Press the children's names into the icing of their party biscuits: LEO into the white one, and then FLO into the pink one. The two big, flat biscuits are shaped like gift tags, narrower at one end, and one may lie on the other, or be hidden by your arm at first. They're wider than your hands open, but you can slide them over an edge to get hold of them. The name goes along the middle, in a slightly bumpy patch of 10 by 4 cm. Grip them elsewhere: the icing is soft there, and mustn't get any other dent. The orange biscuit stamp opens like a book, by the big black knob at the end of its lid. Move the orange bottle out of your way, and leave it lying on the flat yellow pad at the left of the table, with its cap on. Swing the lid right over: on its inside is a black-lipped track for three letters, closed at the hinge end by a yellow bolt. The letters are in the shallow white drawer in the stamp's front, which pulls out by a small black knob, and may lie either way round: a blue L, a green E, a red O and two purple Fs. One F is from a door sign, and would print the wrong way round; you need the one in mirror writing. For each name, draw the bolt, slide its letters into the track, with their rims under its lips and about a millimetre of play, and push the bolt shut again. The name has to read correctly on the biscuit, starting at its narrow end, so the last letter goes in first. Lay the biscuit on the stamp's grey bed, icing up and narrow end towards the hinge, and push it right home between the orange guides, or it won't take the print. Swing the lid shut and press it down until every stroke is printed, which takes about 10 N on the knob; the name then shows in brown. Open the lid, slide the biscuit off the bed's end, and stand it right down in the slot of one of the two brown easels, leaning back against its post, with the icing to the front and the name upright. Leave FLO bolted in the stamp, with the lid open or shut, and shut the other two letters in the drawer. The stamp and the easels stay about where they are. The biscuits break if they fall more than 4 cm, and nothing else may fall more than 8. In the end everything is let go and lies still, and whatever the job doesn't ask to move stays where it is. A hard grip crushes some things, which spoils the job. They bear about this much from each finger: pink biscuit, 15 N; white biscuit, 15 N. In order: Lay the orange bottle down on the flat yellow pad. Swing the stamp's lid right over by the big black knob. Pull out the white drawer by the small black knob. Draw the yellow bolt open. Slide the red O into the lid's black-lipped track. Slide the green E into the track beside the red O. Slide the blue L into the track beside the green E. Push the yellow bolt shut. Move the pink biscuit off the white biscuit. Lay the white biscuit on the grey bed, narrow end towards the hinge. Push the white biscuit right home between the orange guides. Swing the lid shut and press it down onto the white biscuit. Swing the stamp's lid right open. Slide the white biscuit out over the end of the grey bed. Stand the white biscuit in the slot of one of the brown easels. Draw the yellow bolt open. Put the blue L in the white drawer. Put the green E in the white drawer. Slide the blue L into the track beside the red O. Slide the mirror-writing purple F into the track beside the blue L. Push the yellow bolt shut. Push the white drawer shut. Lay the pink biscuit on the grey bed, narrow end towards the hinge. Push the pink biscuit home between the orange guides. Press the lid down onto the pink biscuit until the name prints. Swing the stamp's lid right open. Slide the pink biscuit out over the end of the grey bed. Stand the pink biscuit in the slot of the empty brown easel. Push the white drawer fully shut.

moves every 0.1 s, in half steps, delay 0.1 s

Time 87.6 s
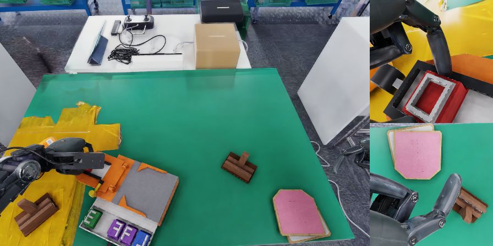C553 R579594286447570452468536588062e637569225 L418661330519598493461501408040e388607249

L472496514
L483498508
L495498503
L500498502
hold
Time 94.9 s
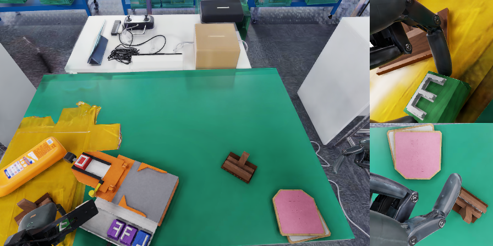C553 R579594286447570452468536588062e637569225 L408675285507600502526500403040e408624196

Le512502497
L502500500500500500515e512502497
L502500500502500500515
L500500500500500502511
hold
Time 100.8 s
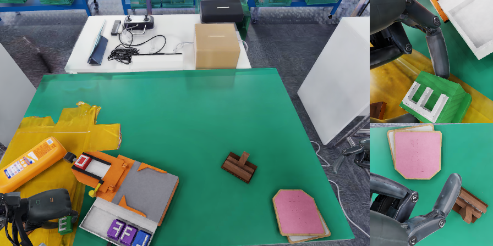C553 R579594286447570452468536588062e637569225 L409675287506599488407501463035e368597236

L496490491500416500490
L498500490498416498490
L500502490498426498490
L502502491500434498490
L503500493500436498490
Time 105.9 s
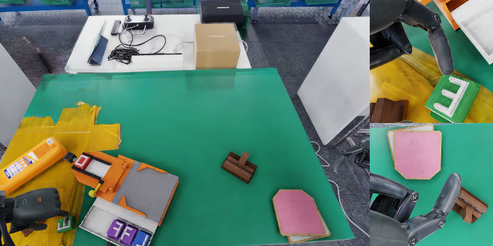C553 R579594286447570452468536588062e637569225 L405668284505599487403501475047e364592236

L516520509
L532540518500496500500
L527538511
L504526499
L495516495
L499508494
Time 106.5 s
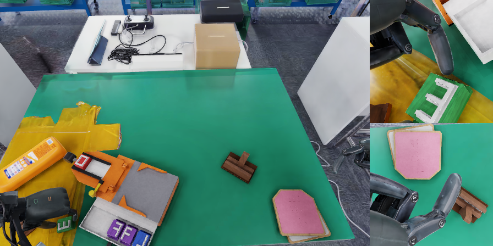C553 R579594286447570452468536588062e637569225 L408675286505599487404501473047e368596238

L502502498
L502500498
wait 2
L500500498500502500460
L500500498500502500460
L500500500500500500464
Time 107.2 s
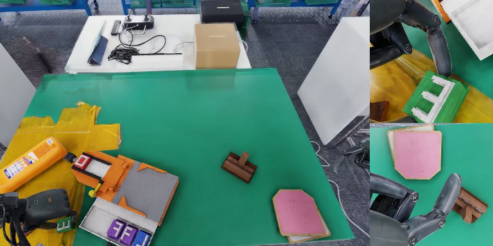C553 R579594286447570452468536588062e637569225 L409675285505599487404501473040e368596238

L500500500500500500464
L500500500500500500464
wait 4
L502476502
L502452502
L512416520502492502490
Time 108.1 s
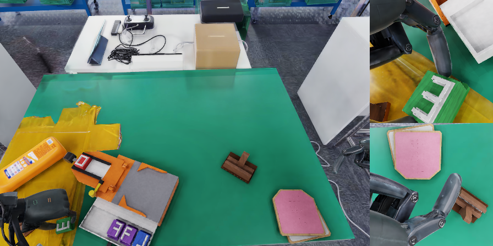C553 R579594286447570452468536588062e637569225 L409671285505599486404501473040e367594237

L525392531502486502490
L560390569504454499490
L584404594504424499490
L562444558503454497490
L566488557504458499490
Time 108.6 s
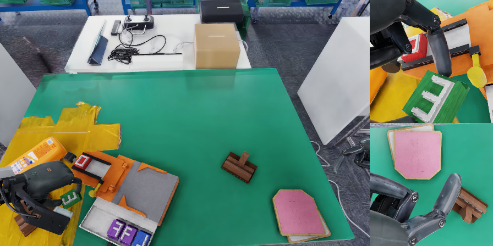C553 R579594286447570452468536588062e637569225 L422648300509599490421501438040e367592240

L582514587500432502490
L603524590501434496490
L594532586502442498490
L563528556500464498490
L537518529500482498490
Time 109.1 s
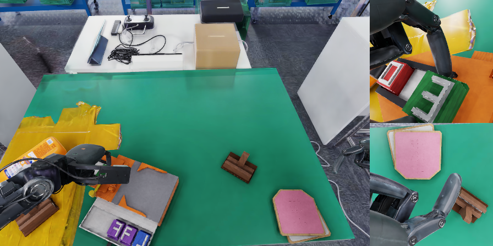C553 R579594286447570452468536588062e637569225 L442655320512599496462501407040e384605248

L504508509502496500490
L496498493502508498490e497508486
L490498492e495508487
L495500497
hold
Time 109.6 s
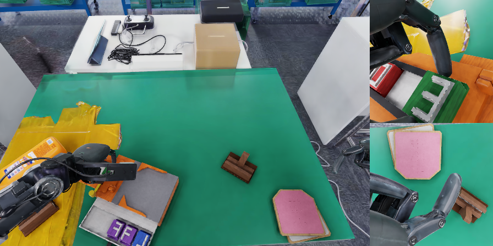C553 R579594286447570452468536588062e637569225 L442655320512599497462502408040e388608248

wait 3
L498526500
L496550499502500498490
L501540496
L503514497
L503504497
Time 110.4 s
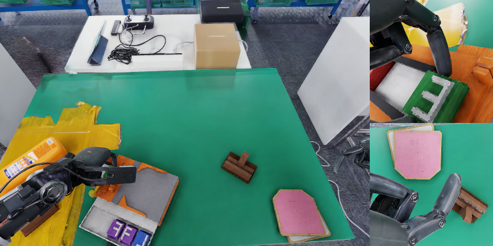C553 R579594286447570452468536588062e637569225 L441661321513599498462503407040e389609247

L502502498
hold
Le507508494
L485500505e501504496
L466500512
L449500519
L443498522
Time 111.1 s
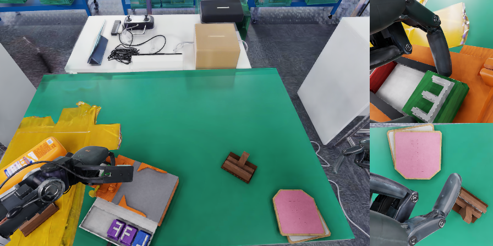C553 R579594286447570452468536588062e637569225 L437661322514599497461503408040e388608247

L442498523
L442496523
L447496522
L451496521
L467496515
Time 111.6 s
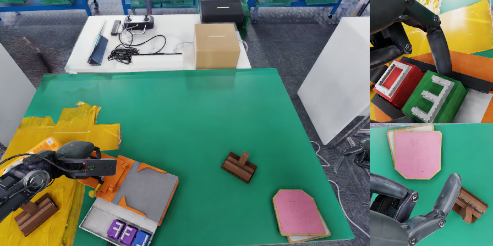C553 R579594286447570452468536588062e637569225 L425661327514599497461503408040e385605248

L480496511
L493496506
L498496502
L498496502
L498496502
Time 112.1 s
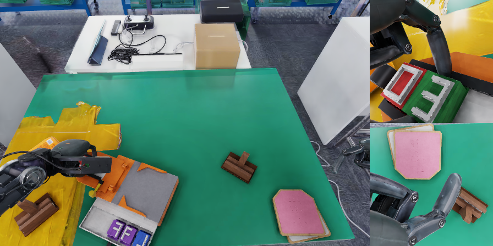C553 R579594286447570452468536588062e637569225 L423661327513599497462503408040e384604249

L498496502500500502514
L498496502500500502513
L498496502500500502509
L498496502
L500496502
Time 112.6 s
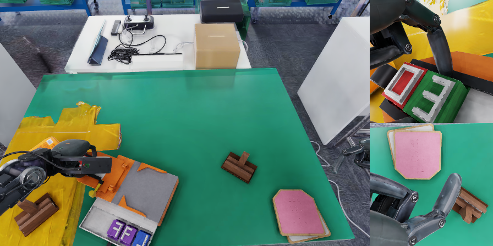C553 R579594286447570452468536588062e637569225 L423661327512599497462502408043e384604249

hold
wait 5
L500482500
L502462498
L513448483
L527444465
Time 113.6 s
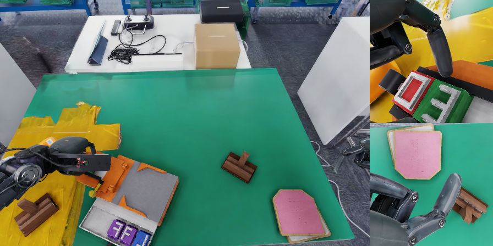C553 R579594286447570452468536588062e637569225 L424654326512599498463502407043e383605246

L570482409499500494500
L608518364496500491500
L607532360492502491505
L590520384495500495505e539556426
L578516399497500497500e577574401
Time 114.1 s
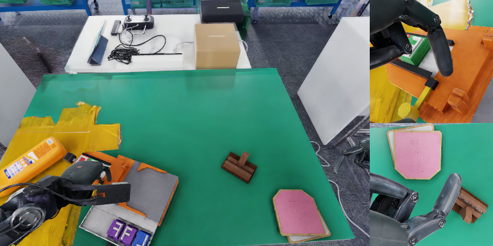C553 R579594286447570452468536588062e637569225 L445654300515599497463502407045e385613231

L582518398494500493500
L578522399494498491500
L577526401494498493500
L569534413495498495505e565518414
L563542421495500495505
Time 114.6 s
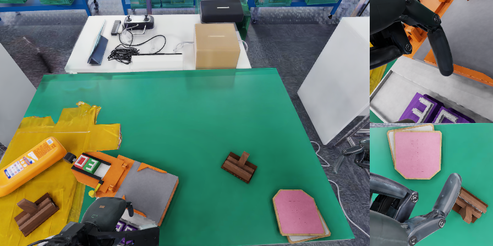C553 R579594286447570452468536588062e637569225 L464659277519598495464502407046e402624210

L540536446
L520528471e529500465
L503510495e531502473
L496500501
L495496505
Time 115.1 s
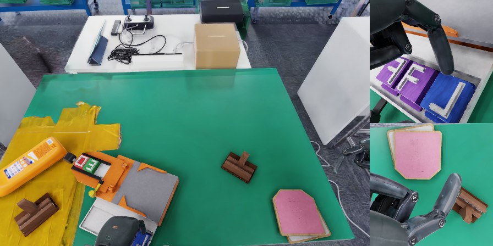C553 R579594286447570452468536588062e637569225 L468664271519598493464501407047e410625201

hold
Le509500494
Le509500494
hold
hold
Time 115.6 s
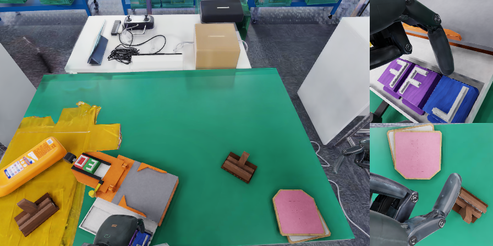C553 R579594286447570452468536588062e637569225 L468664271520598493464501407047e411625201

hold
L504528511500502500500
L509554523500504500500
L505540513
L500514498e523500485
L499500496e527500476
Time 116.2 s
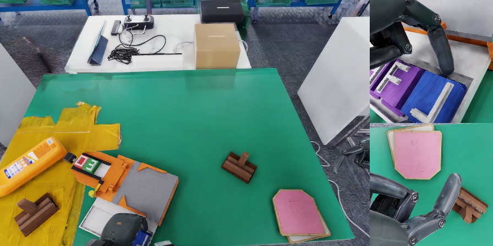C553 R579594286447570452468536588062e637569225 L469671273519598493462501407047e412625203

L501498496
hold
hold
L500500500500500500460
L500500500500500500460
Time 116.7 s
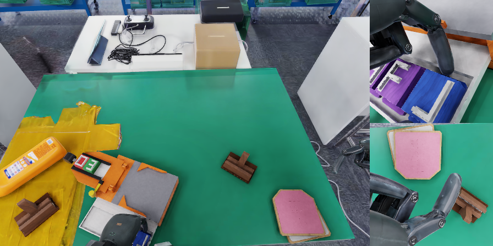C553 R579594286447570452468536588062e637569225 L469671273520598493463501407040e415625200

L500500500500500500464
L500500500500500500464
L500500500500500500464
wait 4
L500480500
L500460500
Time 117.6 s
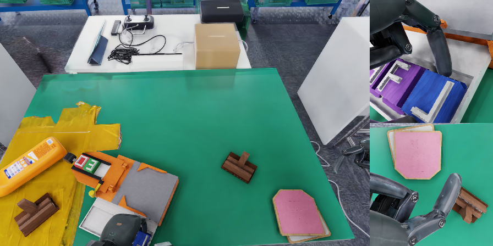C553 R579594286447570452468536588062e637569225 L469670273519598492462500407040e416626201

L493434514
L485416526e532502505
L459412576e533508548
L441418613
L428452628506496501490
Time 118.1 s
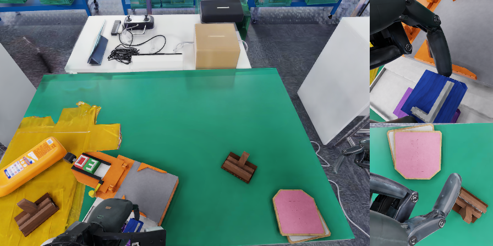C553 R579594286447570452468536588062e637569225 L461651285520598491462499407040e418626209

L434486621
L430512613
L431514615
L438520601
L446520590
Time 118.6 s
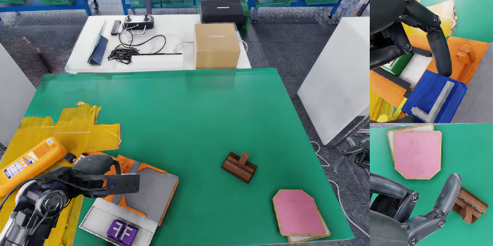C553 R579594286447570452468536588062e637569225 L445653314520598493463501407040e411623231

L465520555
L480516529
L497508503
L502498491
L502498491
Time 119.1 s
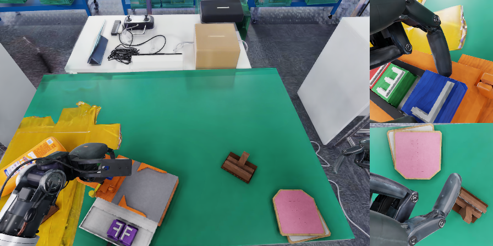C553 R579594286447570452468536588062e637569225 L441655320520598494463501407040e408620239

hold
hold
hold
L500524502498500500490
L500550502496500499490
L502538500
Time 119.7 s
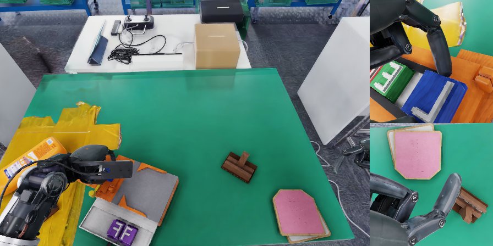C553 R579594286447570452468536588062e637569225 L441660320520598492463500407040e408620239

L502512500
L500504498
L500502498
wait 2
L484502503
L468500511
L454500516
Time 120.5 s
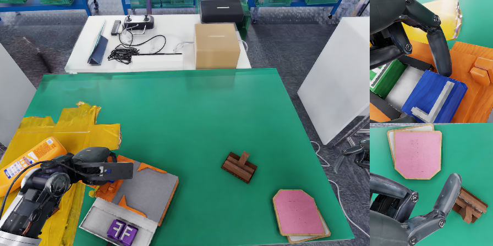C553 R579594286447570452468536588062e637569225 L439661321521597491462500407040e407619240

L455500518
L464500514
L468500511
L477500509
L487500505502498502490
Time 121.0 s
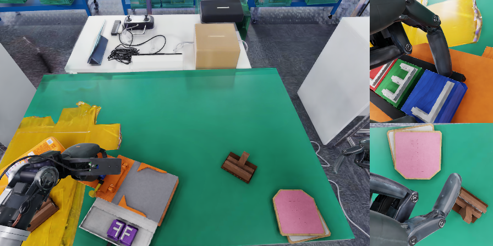C553 R579594286447570452468536588062e637569225 L432661324520598491463500407040e403617242

L494500501
L496500501
hold
hold
L498498500500500502514
L498498500500500502513
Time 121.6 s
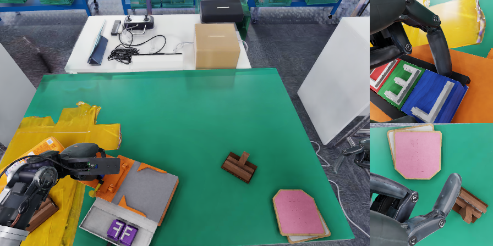C553 R579594286447570452468536588062e637569225 L431661324520598492463500407040e403617242

L498500500500500500509
hold
hold
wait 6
L500480500
L500462498
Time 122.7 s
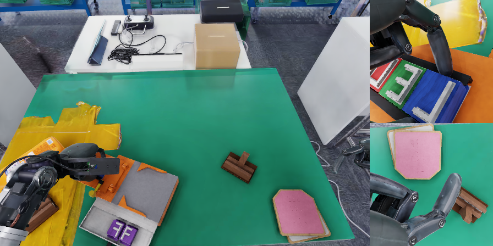C553 R579594286447570452468536588062e637569225 L431660324520598492463500407043e401617241

L496460491507510505500
L494466481512520508500
L490494463528556516496
L488514455546588525500
L481526449539580528500
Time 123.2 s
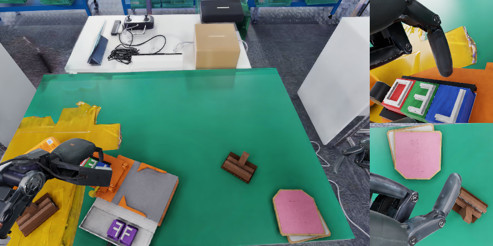C553 R579594286447570452468536588062e637569225 L430654319510599509430514430043e391614238

L486520452531564522500
L488512455530560518493
L488512455529560518493e444458496
L489512459529556518494e447456503
L486510462527552519500
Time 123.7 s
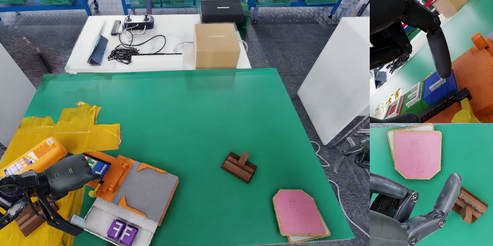C553 R579594286447570452468536588062e637569225 L427657308506594535402512484034e376606235

L490508472519538512500
L494504483512524508500
L496504493503508503500e483476514
L500502500e483474518
L497500503
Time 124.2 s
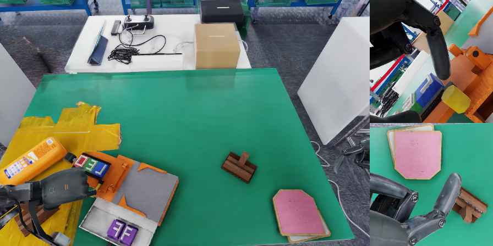C553 R579594286447570452468536588062e637569225 L426658304507590542400506504032e371601236

hold
hold
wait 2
L519520502500498500500
L538538504
L529534500
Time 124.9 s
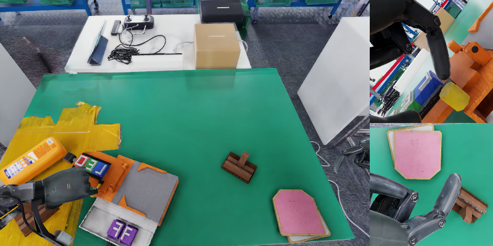C553 R579594286447570452468536588062e637569225 L429661304506590543400506503032e372600238

L502520498e499488516
L494506499e488476519
L494496501
L500496502
hold
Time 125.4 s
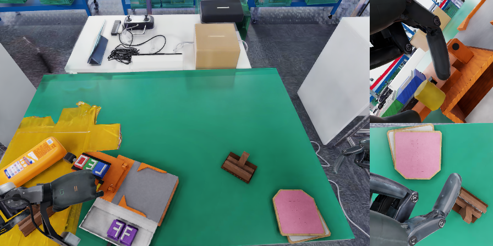C553 R579594286447570452468536588062e637569225 L429663304507590542400506503032e373600240

L500500500500500500470
L500500500500500500470
L500498500500500500487
L500498500500500500487
L500498500500500500487
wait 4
L509500523
L518500543
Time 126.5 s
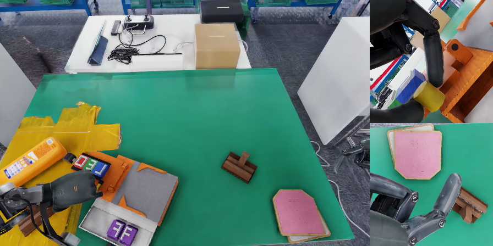C553 R579594286447570452468536588062e637569225 L430664305507591542400506503017e373600242

L517498539
L511498524e512490528
L507500515e503486522
L504500509
L503498503
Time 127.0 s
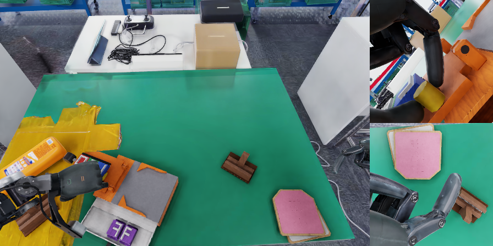C553 R579594286447570452468536588062e637569225 L432664311507591542400506503017e377599247

L502498502
L502500502
hold
L500500502502500500517
L500500502500500500517
L502500500500500500512
L499502496
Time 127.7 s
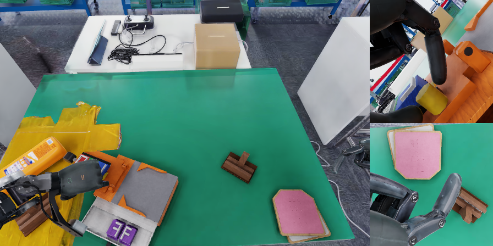C553 R579594286447570452468536588062e637569225 L432663312507590543400506503025e377599247

L499504496
L497504497
L497502497
L500502498
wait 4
R506538511502502491500 L498484500
R515578523504502483500 L498466500
R518620537506504478492 L483448516499492496500
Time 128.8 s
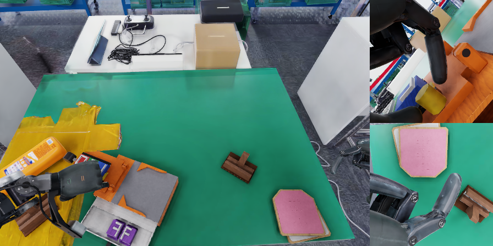C553 R581601289452575455472536589062e635573227 L432661311506591542400506503025e375598247

R522648544507506474492 L471442527499484494500
R517642541506506478493 L434464553492446481511
R514626536504504483500e472550522 L407488573485410467511
R513616534504502483495e473542524 L398510569483416471512
R515612533504504481500 L413512560487434478509
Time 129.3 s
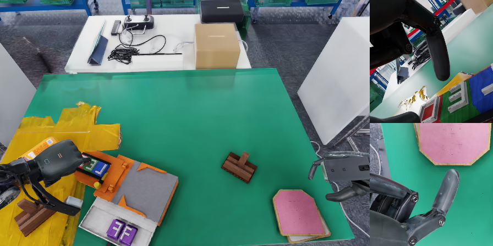C553 R588636300470587462484535592049e628588232 L414654324504594535415522452036e373597245

R513610534506504482495 L426514557488444482512
R513612534506504482500 L432516554490448482510
R511604532503504485500 L451516539495464487507
R508594529503502487500 L469516527498478492500
R504560520502500491500 L490508512499492496500
